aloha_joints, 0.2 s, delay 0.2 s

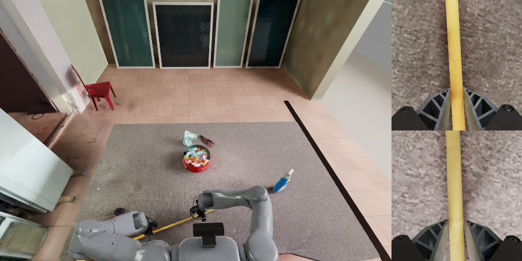R joints -19 -67 -24 -91 32 39 32, 317 15 21, -3 21 -98, 96 27 3, 15. L joints -22 -15 79 -110 -35 16 -19, 218 322 21, 4 -20 -98, -96 -26 1, 14. Camera -112 58 1326, 69 -3 -72, -3 -100 1
[-0.376, -0.258, 1.384, -1.922, -0.617, 0.288, -0.336, 0.17, -0.325, -1.162, -0.424, -1.582, 0.556, 0.681, 0.553, 0.18]

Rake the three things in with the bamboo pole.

[-0.394, -0.260, 1.398, -1.915, -0.586, 0.275, -0.348, 0.00, -0.348, -1.137, -0.414, -1.629, 0.572, 0.710, 0.521, 0.00]
